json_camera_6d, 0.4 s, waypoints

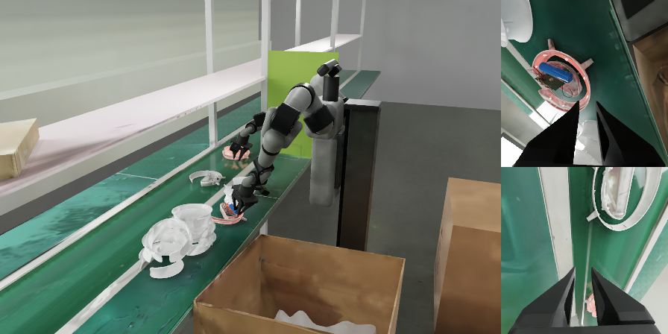R -68 -46 2275, -28 86 44, -90 -39 20, 25. L -48 169 1753, -32 79 53, 53 61 -59, 26. Camera 829, 0 -94 -34
{"right": {"position": [-0.068, -0.046, 2.275], "rotation": [-0.343, 0.336, -0.877, -0.897, -0.393, 0.201], "gripper": 0.025}, "left": {"position": [-0.048, 0.169, 1.753], "rotation": [0.787, -0.088, 0.611, 0.526, 0.613, -0.590], "gripper": 0.026}}

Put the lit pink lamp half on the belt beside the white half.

{"right": {"position": [-0.069, -0.046, 2.273], "rotation": [-0.339, 0.329, -0.882, -0.898, -0.391, 0.200], "gripper": 0.026}, "left": {"position": [-0.048, 0.171, 1.752], "rotation": [0.786, -0.089, 0.611, 0.528, 0.609, -0.591], "gripper": 0.026}}
